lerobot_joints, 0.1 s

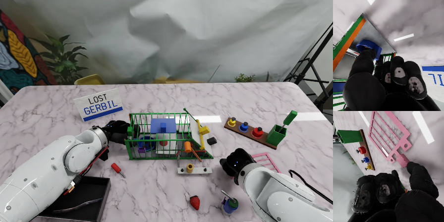R joints -86 -40 50 -106 -91 1 34, 420 -250 47, 5 -21 -98, -97 -23 0, 39, tips -7 -123 199, -10 -177 196, 4 -124 127, 12 -119 122, 28 -129 114. L joints 67 -64 -55 -63 50 -15 -5, 536 112 44, -10 -71 -70, 99 -1 -13, 9, tips -18 145 181, -22 165 179, -11 135 117, 3 131 110, 8 131 91. Camera 160 -9 615, 69 1 -73, 2 -100 1
{"right_j1.pos": -86.2, "right_j2.pos": -40.3, "right_j3.pos": 49.5, "right_j4.pos": -106.2, "right_j5.pos": -91.1, "right_j6.pos": 0.8, "right_j7.pos": 34.0, "right_grip.pos": 41, "right_thumb_x.pos": -7.4, "right_thumb_y.pos": -123.2, "right_thumb_z.pos": 198.6, "right_index_x.pos": -9.9, "right_index_y.pos": -176.9, "right_index_z.pos": 195.8, "right_middle_x.pos": 3.9, "right_middle_y.pos": -124.2, "right_middle_z.pos": 127.5, "right_ring_x.pos": 11.7, "right_ring_y.pos": -119.4, "right_ring_z.pos": 122.4, "right_little_x.pos": 28.0, "right_little_y.pos": -128.6, "right_little_z.pos": 113.5, "left_j1.pos": 66.7, "left_j2.pos": -63.6, "left_j3.pos": -55.1, "left_j4.pos": -63.0, "left_j5.pos": 49.9, "left_j6.pos": -15.2, "left_j7.pos": -4.8, "left_grip.pos": 10, "left_thumb_x.pos": -17.8, "left_thumb_y.pos": 145.3, "left_thumb_z.pos": 180.7, "left_index_x.pos": -22.3, "left_index_y.pos": 164.6, "left_index_z.pos": 179.4, "left_middle_x.pos": -11.0, "left_middle_y.pos": 135.3, "left_middle_z.pos": 116.8, "left_ring_x.pos": 2.9, "left_ring_y.pos": 130.9, "left_ring_z.pos": 109.8, "left_little_x.pos": 7.9, "left_little_y.pos": 131.2, "left_little_z.pos": 90.7}

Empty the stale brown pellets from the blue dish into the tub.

{"right_j1.pos": -84.7, "right_j2.pos": -38.3, "right_j3.pos": 49.5, "right_j4.pos": -106.7, "right_j5.pos": -89.4, "right_j6.pos": -5.2, "right_j7.pos": 31.7, "right_grip.pos": 44, "right_thumb_x.pos": -7.1, "right_thumb_y.pos": -123.5, "right_thumb_z.pos": 198.5, "right_index_x.pos": -9.9, "right_index_y.pos": -176.8, "right_index_z.pos": 195.8, "right_middle_x.pos": 3.9, "right_middle_y.pos": -124.2, "right_middle_z.pos": 127.5, "right_ring_x.pos": 11.7, "right_ring_y.pos": -119.4, "right_ring_z.pos": 122.4, "right_little_x.pos": 28.0, "right_little_y.pos": -128.6, "right_little_z.pos": 113.6, "left_j1.pos": 67.1, "left_j2.pos": -62.1, "left_j3.pos": -55.6, "left_j4.pos": -64.4, "left_j5.pos": 48.9, "left_j6.pos": -15.6, "left_j7.pos": -5.8, "left_grip.pos": 0, "left_thumb_x.pos": -17.9, "left_thumb_y.pos": 145.6, "left_thumb_z.pos": 180.6, "left_index_x.pos": -22.3, "left_index_y.pos": 164.6, "left_index_z.pos": 179.4, "left_middle_x.pos": -11.0, "left_middle_y.pos": 135.3, "left_middle_z.pos": 116.8, "left_ring_x.pos": 2.9, "left_ring_y.pos": 130.9, "left_ring_z.pos": 109.8, "left_little_x.pos": 7.9, "left_little_y.pos": 131.2, "left_little_z.pos": 90.7}
